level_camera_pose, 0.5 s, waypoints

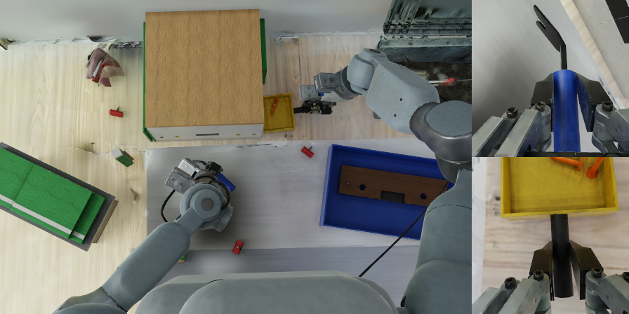R 195 1297 377, -36 93 -3, -10 -1 100, 16. L -70 1243 197, -1 91 41, 51 -35 78, 20. Camera 1330, 0 98 18, 100 0 0
R549824344464593497490499600016 L482811299499591541551465578020

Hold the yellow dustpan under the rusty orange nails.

R549825346464593498491499600000 L476815296475587543562481576000
